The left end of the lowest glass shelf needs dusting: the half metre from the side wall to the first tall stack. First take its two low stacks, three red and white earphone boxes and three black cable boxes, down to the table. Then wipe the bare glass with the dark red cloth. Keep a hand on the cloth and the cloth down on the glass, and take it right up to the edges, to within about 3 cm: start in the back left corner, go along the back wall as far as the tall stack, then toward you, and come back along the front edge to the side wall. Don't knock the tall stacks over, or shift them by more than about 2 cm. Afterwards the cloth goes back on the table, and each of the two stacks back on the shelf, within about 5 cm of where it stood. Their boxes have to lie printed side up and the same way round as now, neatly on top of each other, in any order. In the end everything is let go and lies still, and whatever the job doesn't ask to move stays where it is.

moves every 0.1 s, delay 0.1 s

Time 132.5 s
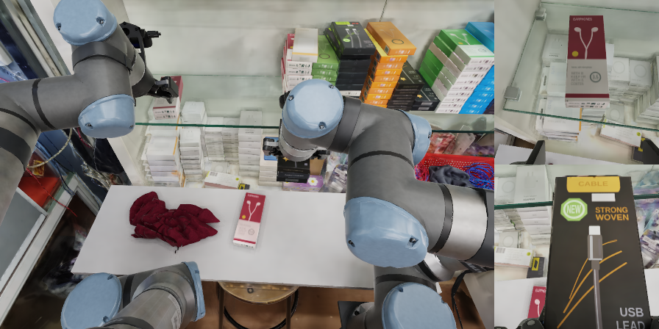C549 R524622366506586551599500489070 L437603395495584554600500509088

R491487512501496500490
R492488511501496500490
R492489511500497500490
R493490510
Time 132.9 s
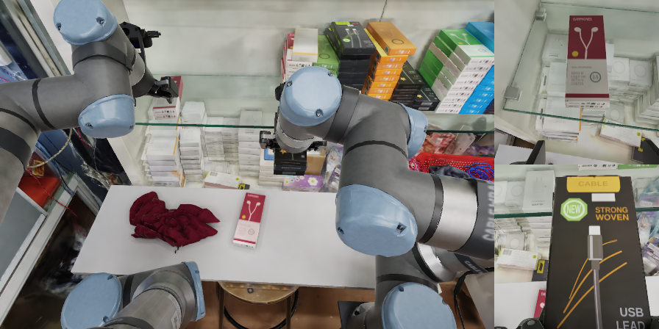C549 R522618369504585552600500492070 L437603395495584554600500509088

R494491508500498500490
R494492508
R495492507500498500490
R495493506
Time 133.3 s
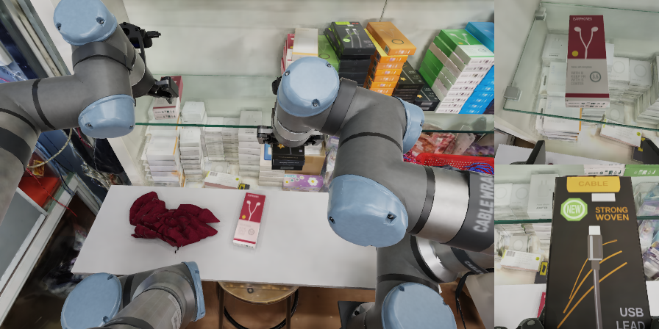C549 R521617370504585552600500494070 L437603395495584554600500509088

R496494506500498500490
R496494505
R496495505
R497495505500498500490
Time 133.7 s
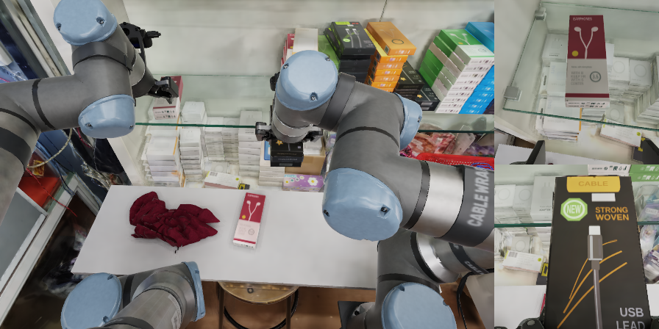C549 R520615372503585552600499495070 L437603395495584554600500509088

R497495504
R497496504
R497496504
R497496504
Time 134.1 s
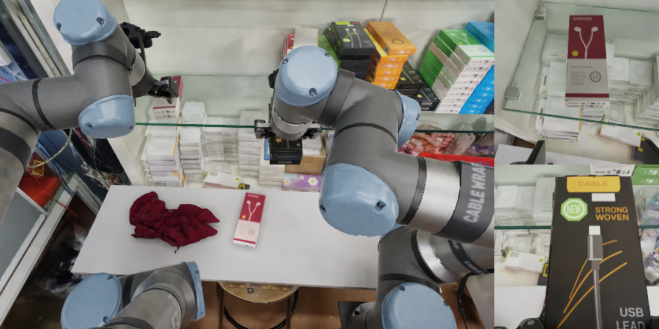C549 R519614373502586552600499496070 L437603395495584554600500509088

R498496503501499501490
R498496503
R498496503
R498496503
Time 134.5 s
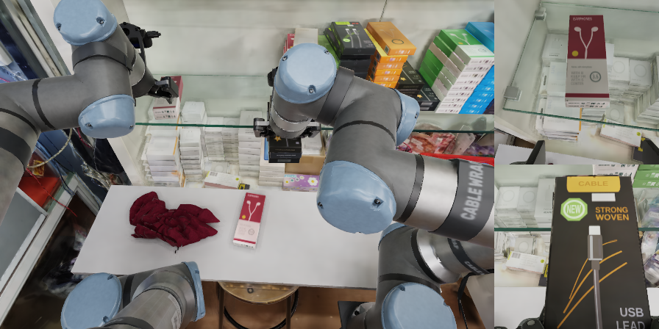C549 R519614373502585552600500497070 L437603395495584554600500509088

R498496504500499500490
R498496504
R498496504
R498497503
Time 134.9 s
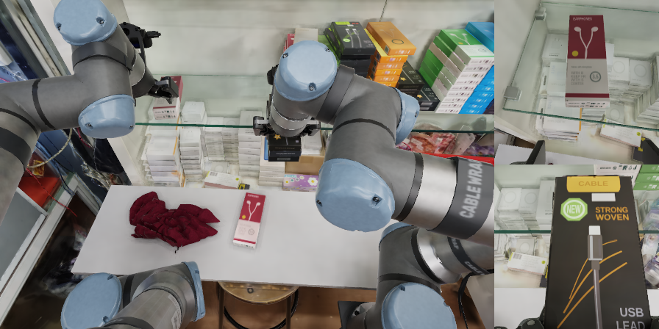C549 R518613374501585552600500498070 L437603395495584554600500509088

R498498502
R499498501
hold
hold
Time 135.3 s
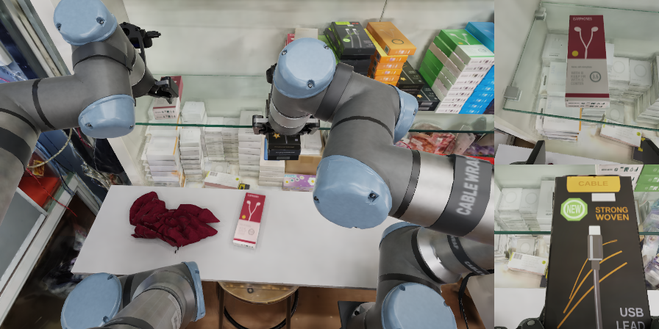C549 R518612374501585552600500498070 L437603395495584554600500509088

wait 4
L502503501
L509512503500501500500
L520526506499502500500
L534544509499503500500
L549562509499505500500
L563578505499506500500
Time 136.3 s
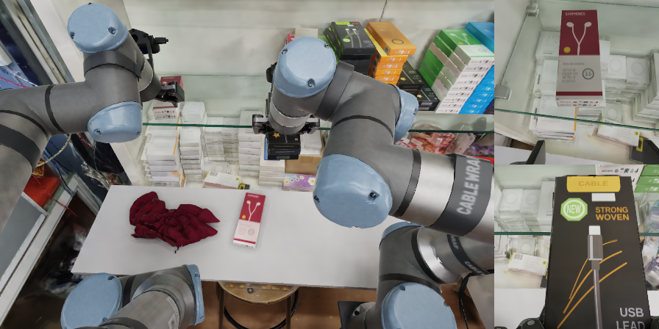C549 R518612374501585552600500498070 L441608397495584554600500508088

L577592496499508500500
L587603483499509500500
L570582482499507500500
L573586468500508500500
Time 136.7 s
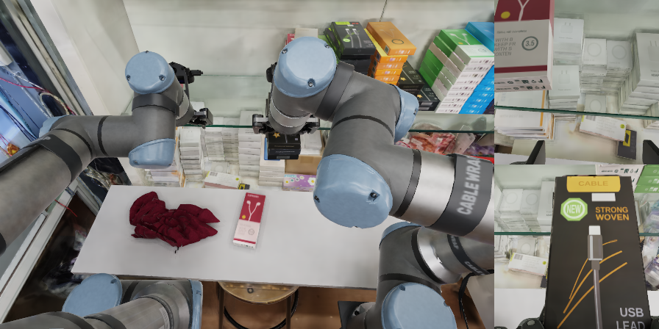C549 R518612374501585552600500498070 L460632396499585553600500501088

L574588454500508500500
L577595437501509500500
L560575445501507500500
L557574433501508500500
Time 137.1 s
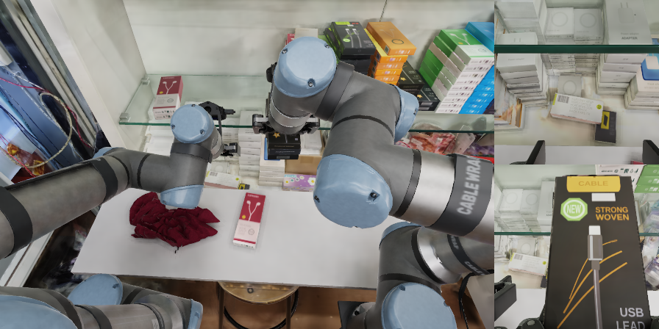C549 R518612374501585552600500498069 L476650388502584554600500495088

L549570423502508500500
L544570412502509500500
L536565406503509500500
L526557408503508499500
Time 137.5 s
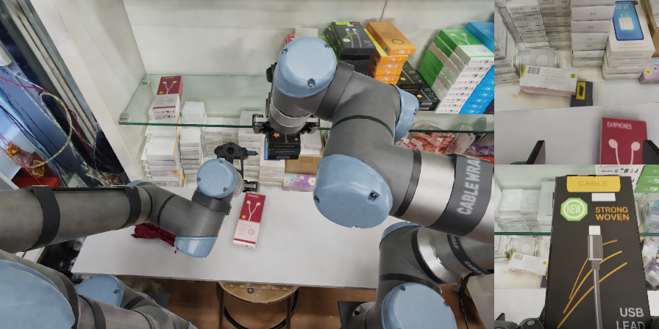C549 R518612374501585552600500498069 L490670368506584555599501487088

L516546416503507499500
L509534430502506499500
L504523448501505499500
L501514467501503500500
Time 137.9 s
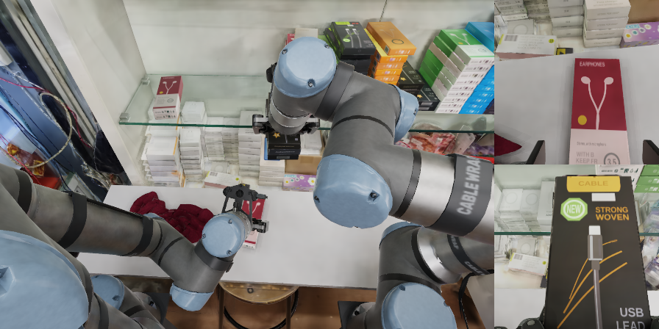C549 R518612374501585552600500498069 L495680348510582556598500482088

L500508481
L500504490
L500502495
L500501498
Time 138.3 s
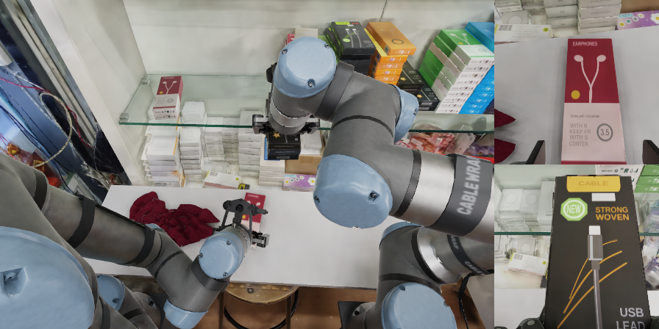C549 R518612374501585552600500498069 L495682344511582556598500480088

hold
hold
R496499504
R485496513
R468491528
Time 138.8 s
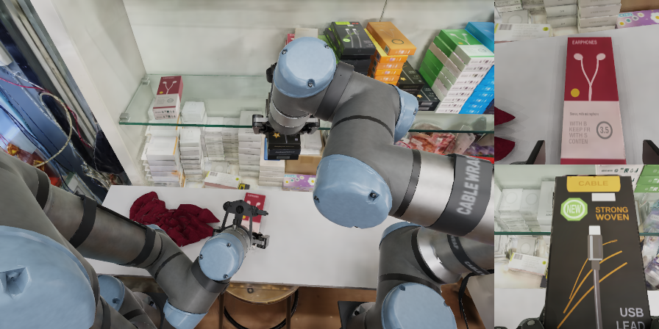C549 R518612375502585552600499498069 L495682344511582556598500480088

R449487548
R432489568
R420496588
R414506605
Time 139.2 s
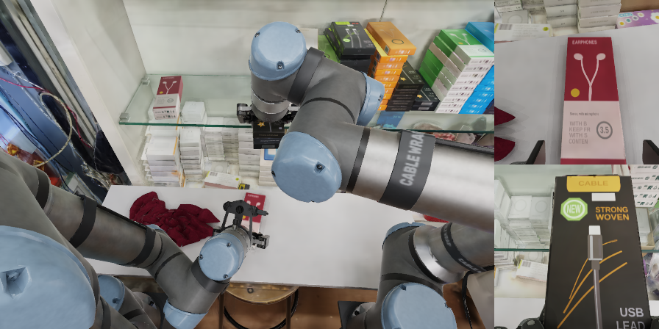C549 R505610386502586552600499498069 L495682344511582556598500480088

R433509586
R436519594
R442528597
R446535601
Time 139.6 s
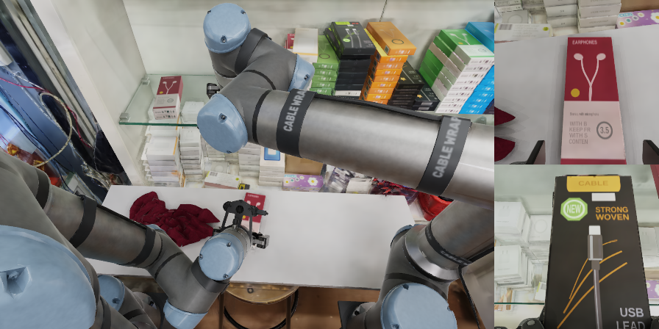C549 R487613409502586552600499498069 L495682344511582556598500480088

R454538595
R466533576
R479524552
R488514532
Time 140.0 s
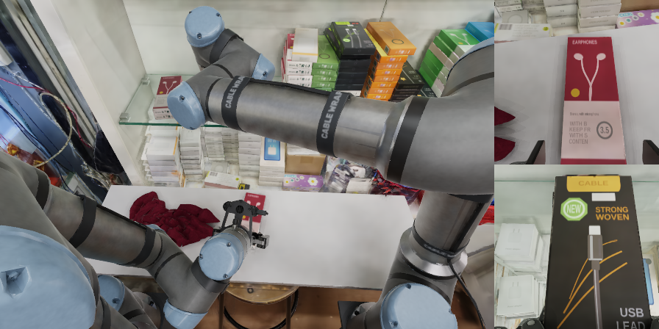C549 R477620428502586552600499498069 L495682344511582556598500480088

R494507517
R497503509
R499500505
R499499503
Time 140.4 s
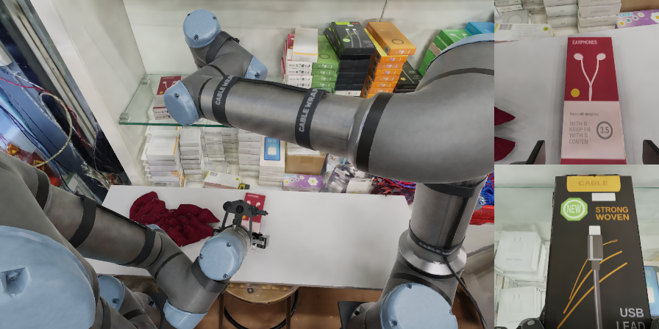C549 R475623433502586552600499498069 L495682344511582556598500480088

R500499502
hold
hold
hold
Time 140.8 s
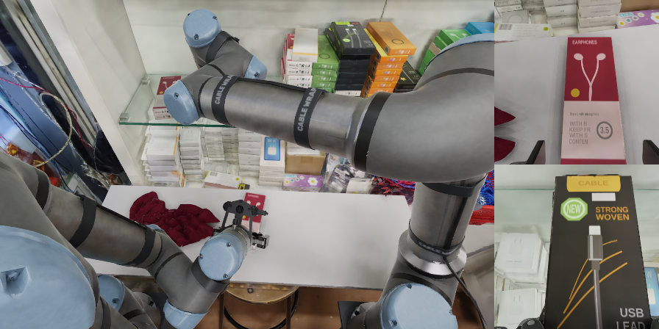C549 R475623434501585552600500498069 L495682344511582556598500480088

hold
L501504504
L503507509
L504510513
L504513515
L504515516
L504517515
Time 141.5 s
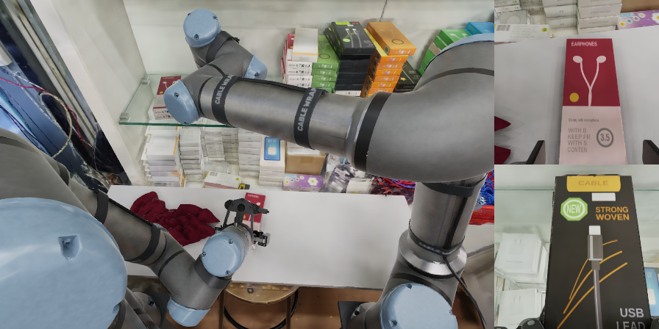C549 R475623434501585552600500498069 L495684346511582556598500480088

L504517514
R500505502 L503517513
R500511506 L503517512
R500513508 L502515511
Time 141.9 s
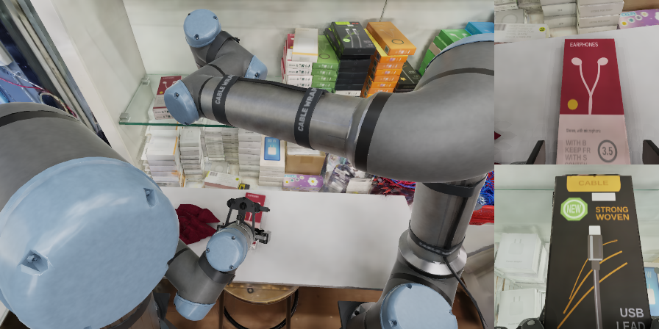C549 R475623434501585552600500498069 L496688350511582556598500480088

R500513507500499500519 L502511508500501500460
R500510505500499500519 L501508505500501500460
R500506503500499500519 L500505503500501500460
R500504502500500500519 L500503501
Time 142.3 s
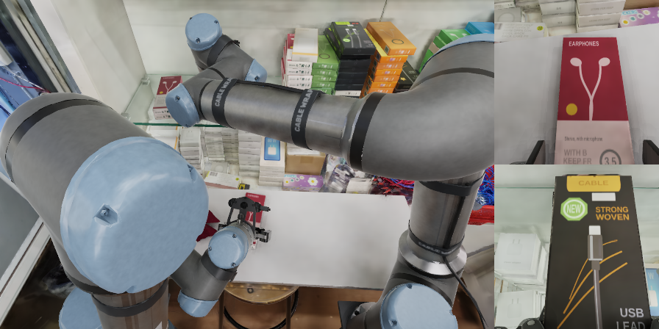C549 R475626435501585552600500498070 L497691352511582556598500480077

R500503502500500500519 L500501500500500500460
R500502501 L500501500499500500460
L499501499499500500460
L499502499499500500460
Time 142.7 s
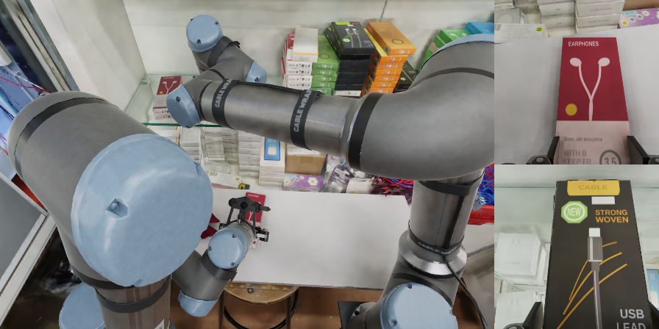C549 R475626436501585552600500498088 L497691352512582557598500480063

L499502499499500500460
hold
hold
hold
hold
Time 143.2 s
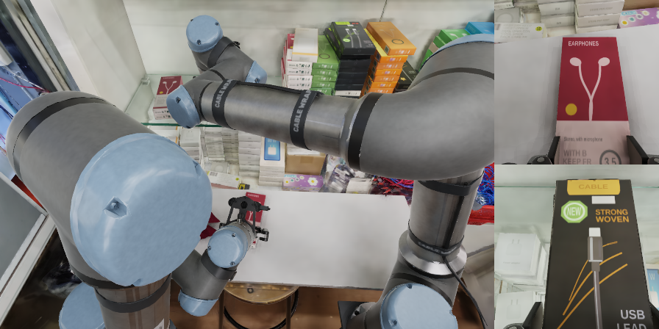C549 R475627436501585552600500498088 L497691352512582556598500479062

R500498497 L499495499
R500496495 L498489499
R500494493 L498483499
R500492491 L498478500
R500493492 L499481500
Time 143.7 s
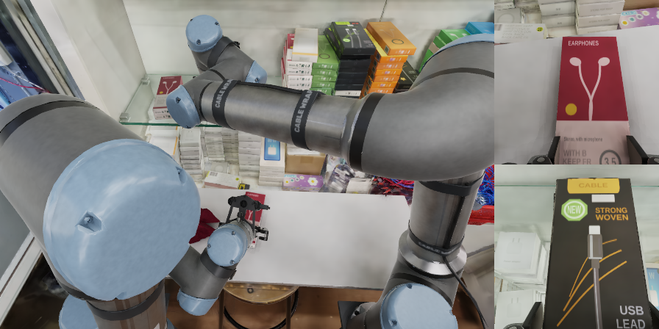C549 R475626435501585552600500499088 L497689352512582556598500479062

R500493493 L496481501
R500494493 L493482502500499500490
R500494494 L489481503
R500494494 L487480503500498500490
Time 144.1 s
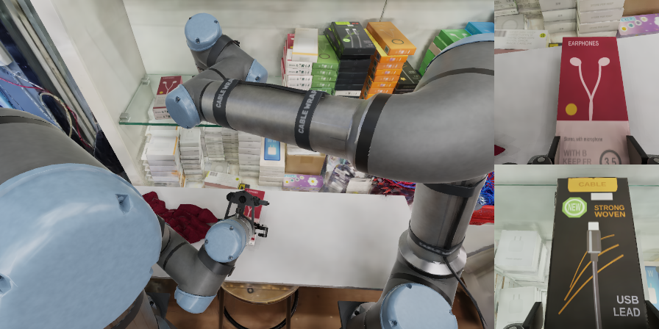C549 R475624433501585552600500499088 L496684353511582556598500480062

R500494494 L486480503
R500494494 L485480503500498500490
R500494494 L485480503
R500495495 L487484502500498500490
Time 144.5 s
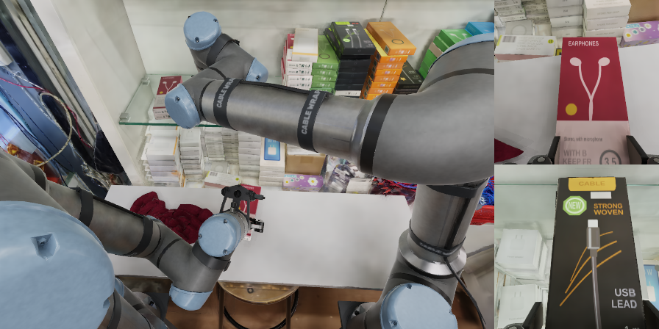C549 R475623432501585552600500499088 L492679353511582556598500481062

R500495494 L487484502
R500494493 L486485502500498500490
R500493492 L485484503
R500493491 L484483503500497500490
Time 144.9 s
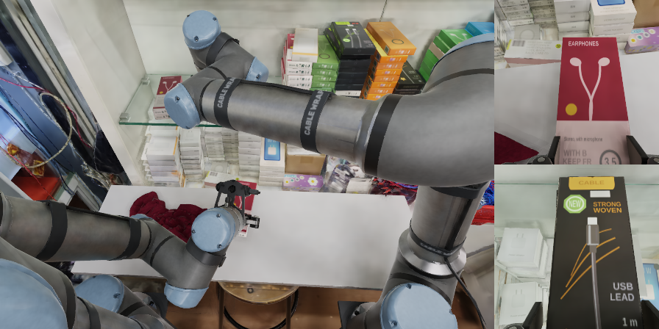C549 R475622430501585552600500499088 L490676354510582556598500482062

R500493491 L484483503
R500493491 L483482503
R500492491 L483482503500497500490
R500493492 L485484503
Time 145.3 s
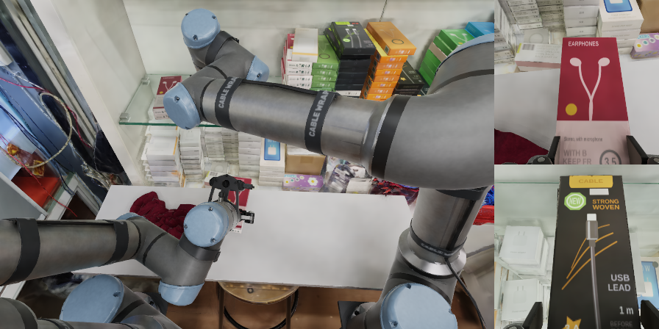C549 R475621428501585552600500499088 L485671355509582557599500485062

R500493492 L485484503
R500493491 L485484503
R500493491 L485483503500498500490
R500492490 L484482504
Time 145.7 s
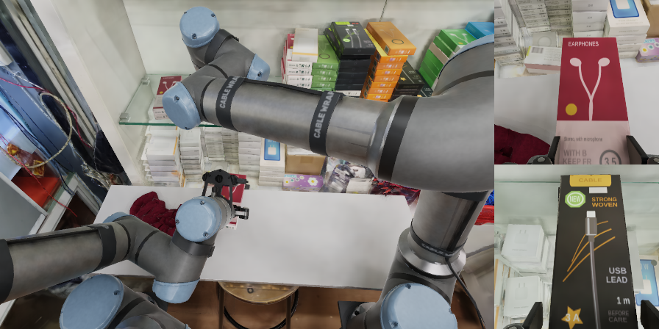C549 R475619426501585552600500499088 L482668356508582557599500486062

R500492490 L484482504500497500490
R500492490 L484481504
R500492490 L484481504
R500493491 L486483503
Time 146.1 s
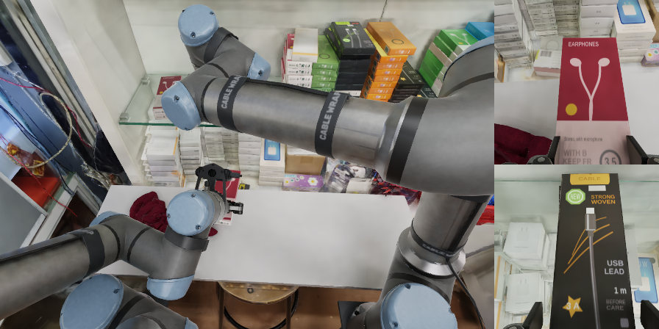C549 R475618424501585552600500499088 L478663357507582557599500488062

R500493491 L486484503500498500490
R501493491 L485483503
R501492491 L485483504500497500490
R502492491 L484482504
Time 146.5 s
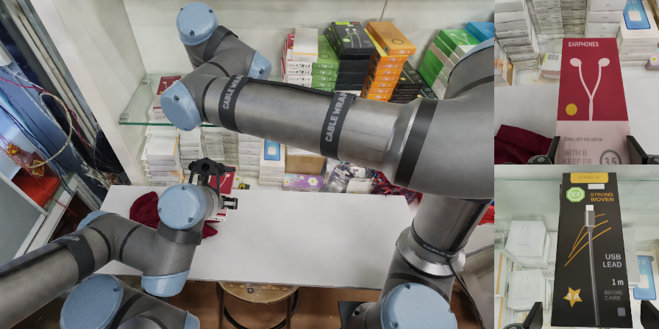C549 R475616422501585552600500499088 L474659357506582557599500490062

R502492490 L484482504
R502492490 L484481504500497500490
R502492490 L484481504
R501493491 L486483503
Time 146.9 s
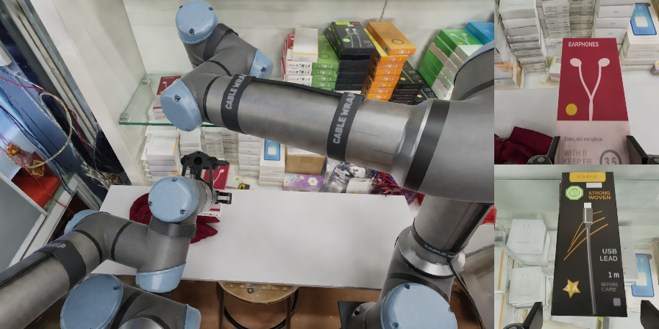C549 R475614419501585552600500499088 L470655358505582557600500492062

R502493492 L485483503
R502493492 L485483503500498500490
R502493491 L485483503
R503492491 L484482504500497500490
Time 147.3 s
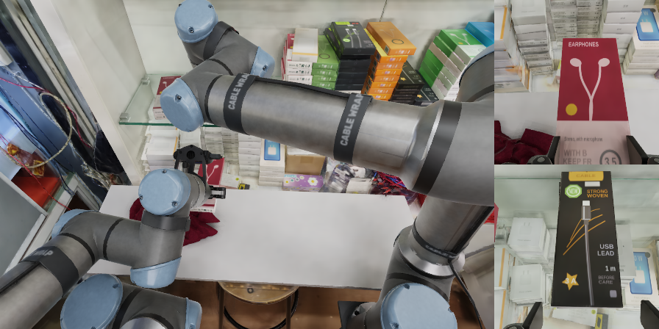C549 R476613418501585552600500499088 L467651359504582557600500493062

R503492490 L484482504
R503492490 L484481504
R503492490 L484481504500498500490
R502493492 L486483503
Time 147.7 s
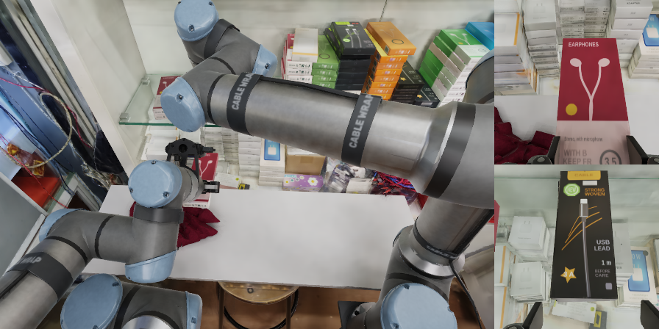C549 R476611415501585552600500499088 L463647360503582557600500495062

R503493492 L486483503500498500490
R503493492 L485483503
R504493492 L485482503500497500490
R504492491 L484482504
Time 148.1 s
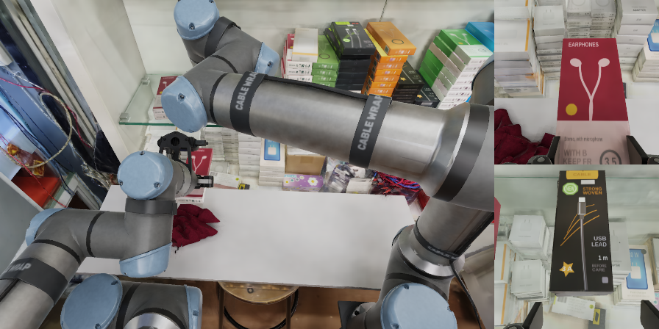C549 R477610413501585552600500499088 L460643361502582557600500497062

R504492491 L484481504
R504492491 L483481504501498500490
R504492491 L483481504501498500490
R504493492 L485484503
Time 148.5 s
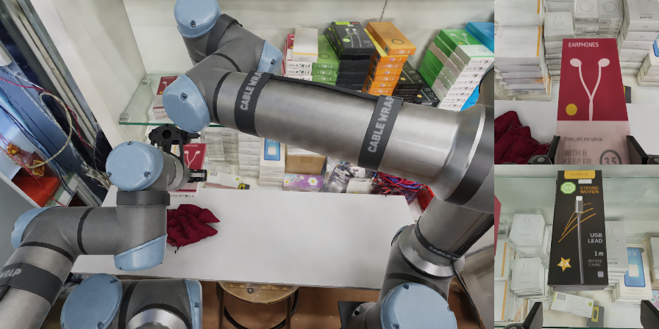C549 R478608411501585552600500499088 L456638362501582557600500499062

R504493493 L486484504500498500490
R505493493 L486483505
R505493492 L486482505500498499490
R506493492 L485482506
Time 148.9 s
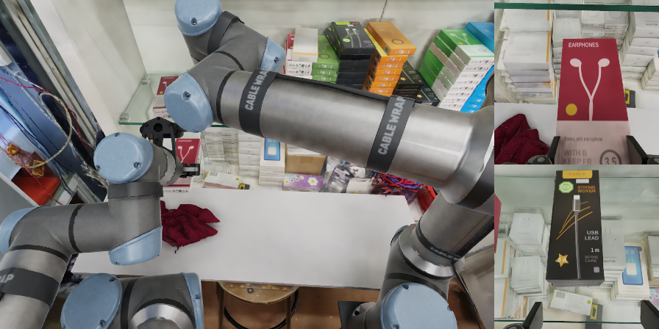C549 R479607409501585552600500499088 L452634363500582557600500500062

R506493492 L485482506500498500490
R506493492 L485481507500498500490
R506492492 L485481507
R506493493 L487484506500498500490
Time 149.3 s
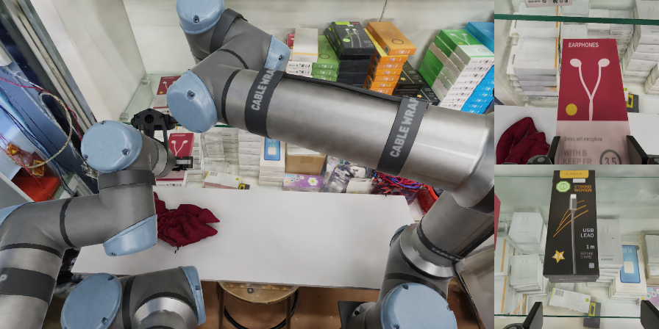C549 R480605408501585552600500499088 L449631364499582557600500501062

R505493493 L487484507
R505494493 L487484508500498500490
R505494493 L487483510
R506494493 L487483511
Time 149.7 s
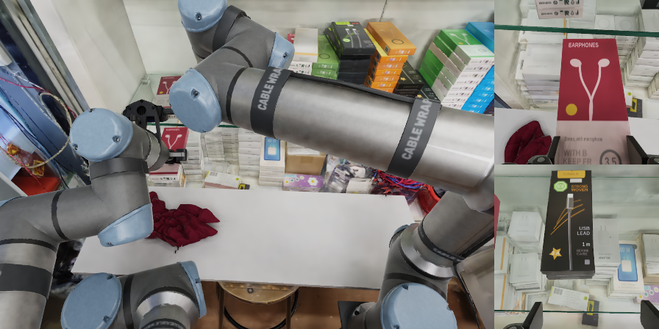C549 R481604406501585552600500499088 L445626367498582557600500503062

R506493493 L487483512500498500490
R506493493 L487483512
R506493493 L486483512
R505494494 L488485510
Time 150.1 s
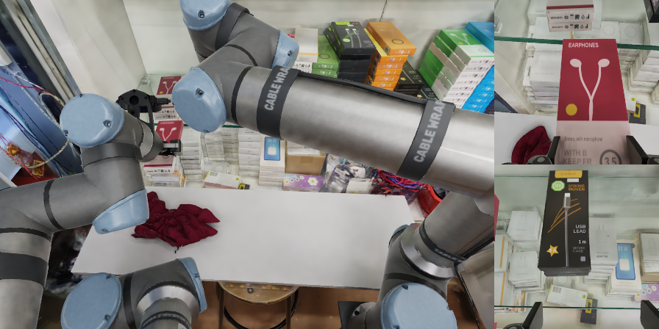C549 R483602404501585552600500499088 L442622369497582557600500504062

R504495494 L488485510500498500490
R504495495 L488485511
R503496495 L488485511
R503496496 L489486511
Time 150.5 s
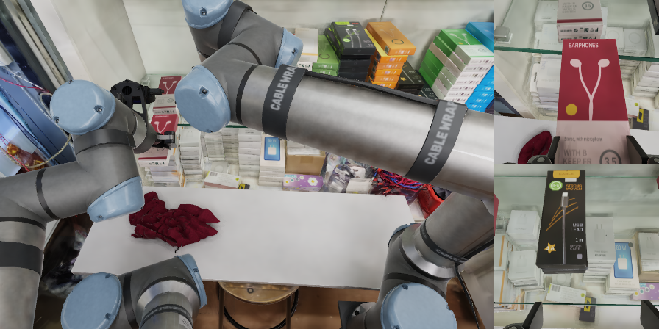C549 R484601403501585552600500499088 L439618372497582557600500506062

R503496496 L489486510
R503496497 L490487510500499500490
R503497497 L491488509
R502497497 L492490508
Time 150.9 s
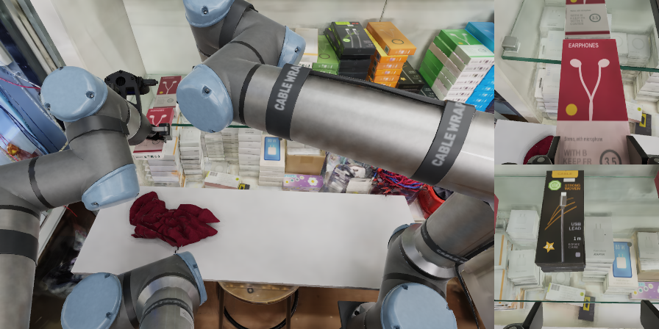C549 R484600402501585552600500499088 L437616374496582557600500506062

R502497498 L493491507
R502498498 L494492506500499500490
R502498498 L494493505
R502498498 L495493505
